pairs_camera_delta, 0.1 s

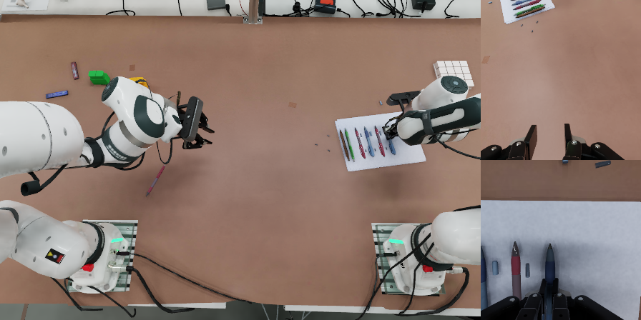R 579 -91 1109, 0 32 95, 99 -12 5, 10. L -103 -77 944, 59 26 76, -19 96 -19, 36. Camera 1038, 0 -32 -95

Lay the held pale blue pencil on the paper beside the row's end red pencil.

R: position x=+0 y=+1 z=-2 rotation rx=+0.1 ry=+0.0 rz=+0.0 grip=+10 | L: grip=+1
